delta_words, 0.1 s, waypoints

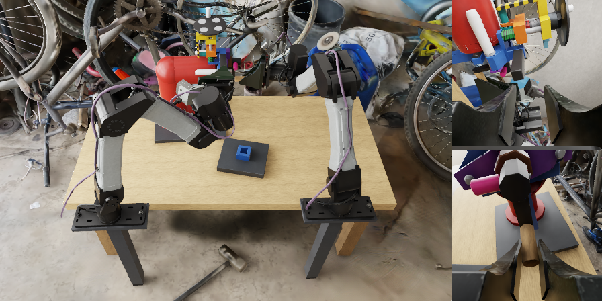R 64 811 1038, -99 0 13, 13 16 98, 19. L -10 679 891, -22 -9 97, 18 -98 -5, 36. Camera 1402, 0 75 66, 100 0 0

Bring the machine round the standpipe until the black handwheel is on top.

R close 19 L right 10 down 65 near 10 tipnear 6 cw 3 tipleft 14 close 1
